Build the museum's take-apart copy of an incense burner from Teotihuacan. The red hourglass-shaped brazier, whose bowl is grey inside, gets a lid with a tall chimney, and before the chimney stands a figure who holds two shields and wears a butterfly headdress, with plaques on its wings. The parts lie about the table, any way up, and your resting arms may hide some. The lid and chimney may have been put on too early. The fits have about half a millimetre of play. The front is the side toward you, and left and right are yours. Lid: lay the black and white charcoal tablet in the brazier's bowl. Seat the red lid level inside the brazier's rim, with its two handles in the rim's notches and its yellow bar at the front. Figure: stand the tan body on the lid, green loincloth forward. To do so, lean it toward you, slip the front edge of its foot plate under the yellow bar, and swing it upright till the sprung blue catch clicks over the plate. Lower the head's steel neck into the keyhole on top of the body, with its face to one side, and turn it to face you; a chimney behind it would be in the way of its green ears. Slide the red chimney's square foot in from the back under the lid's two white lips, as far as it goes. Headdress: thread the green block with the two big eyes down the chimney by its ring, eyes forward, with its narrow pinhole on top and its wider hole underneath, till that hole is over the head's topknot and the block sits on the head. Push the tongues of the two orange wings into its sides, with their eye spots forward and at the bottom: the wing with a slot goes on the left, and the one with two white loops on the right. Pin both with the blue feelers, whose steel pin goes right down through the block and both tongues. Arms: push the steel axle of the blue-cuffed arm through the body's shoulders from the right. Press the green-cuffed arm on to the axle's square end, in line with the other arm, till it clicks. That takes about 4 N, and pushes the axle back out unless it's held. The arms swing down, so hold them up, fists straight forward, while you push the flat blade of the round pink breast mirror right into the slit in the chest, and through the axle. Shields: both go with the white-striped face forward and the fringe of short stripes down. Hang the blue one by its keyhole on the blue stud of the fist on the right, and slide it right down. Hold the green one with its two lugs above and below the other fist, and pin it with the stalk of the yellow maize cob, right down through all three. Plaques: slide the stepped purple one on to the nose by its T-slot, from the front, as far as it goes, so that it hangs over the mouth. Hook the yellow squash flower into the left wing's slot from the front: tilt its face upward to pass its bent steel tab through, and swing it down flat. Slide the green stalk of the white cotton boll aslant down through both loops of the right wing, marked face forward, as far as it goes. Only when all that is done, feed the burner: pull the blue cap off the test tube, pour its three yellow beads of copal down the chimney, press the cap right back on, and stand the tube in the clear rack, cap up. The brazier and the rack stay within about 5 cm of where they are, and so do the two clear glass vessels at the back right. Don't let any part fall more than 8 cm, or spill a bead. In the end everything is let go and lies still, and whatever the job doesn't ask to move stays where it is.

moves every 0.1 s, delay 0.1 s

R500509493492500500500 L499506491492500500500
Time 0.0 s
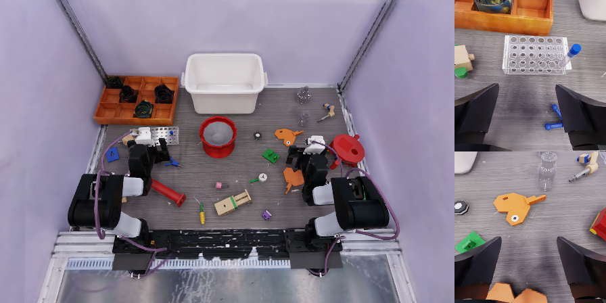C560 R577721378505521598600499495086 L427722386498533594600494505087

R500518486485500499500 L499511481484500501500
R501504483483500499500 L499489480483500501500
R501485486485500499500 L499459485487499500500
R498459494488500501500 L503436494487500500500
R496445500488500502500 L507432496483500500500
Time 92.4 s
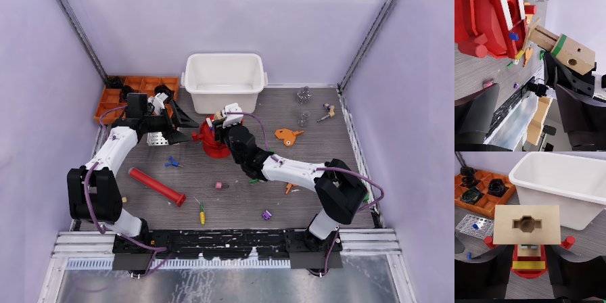C560 R496683386466508594594499534046 L470684378582544536545411506086

R499504500
R499503500
R499502500
hold
hold
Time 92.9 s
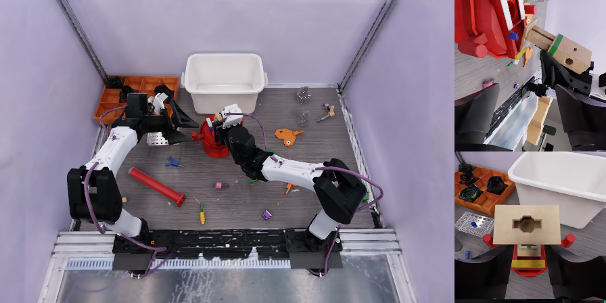C560 R496684386466509594594499534046 L470684378582544536545411506086

hold
R499501499
R498502498
R498503498
R499504498
R499504498
R499503498
R499501499
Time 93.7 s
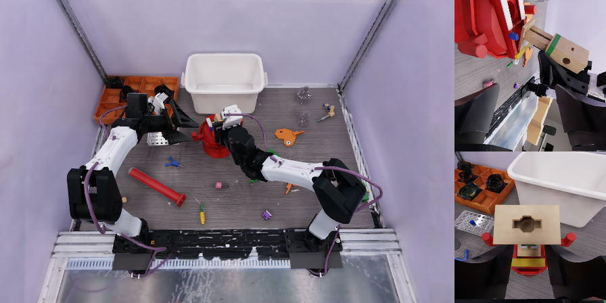C560 R496685386466509594594498534046 L470684378582544536545411506086

hold
hold
R499501498
hold
hold
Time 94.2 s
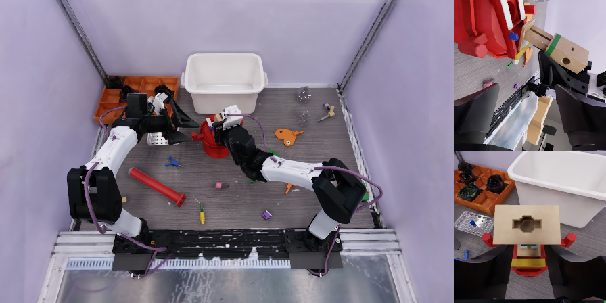C560 R496685386466509594594499534046 L470684378582544536545411506086

R500503499
R500504500
R500505500
R500505499
R500505499
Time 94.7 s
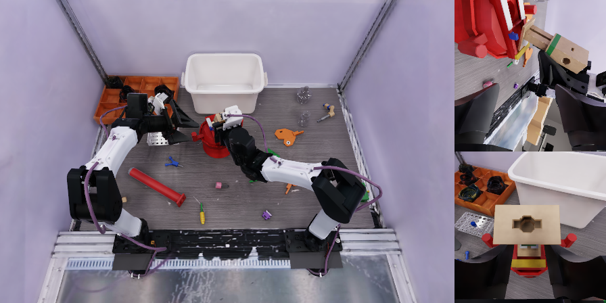C560 R496685386466508594594499534046 L470684378582544536545411506086

R500505499
R500505499
R500505499
R501505499
R501505499
R501505499
R501504499
R501504499
hold
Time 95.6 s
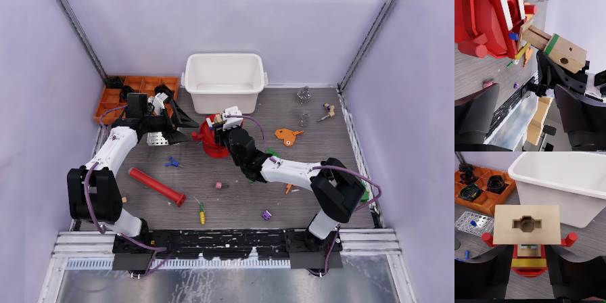C560 R496687386466509594594499534046 L470684378582544536545411506086

hold
R501497500
R501497501
R501497501
R501496501
R501496501
R501497501
R501497501
R500499500499500500490
R500502499498501499490
R500502499495501498490
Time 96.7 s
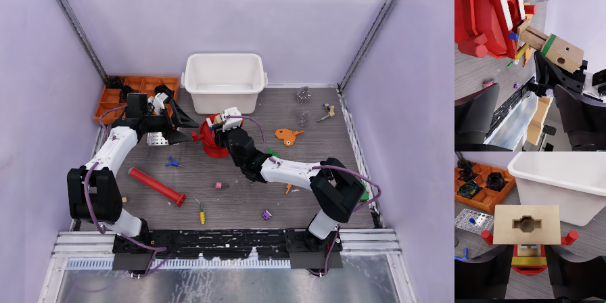C560 R496688386466510593594498535046 L470684378582544536545411506086

R501501500493501497490
R501501500491501496490
R502501499490501496490
R502502498490500497490
R502502498491500497490
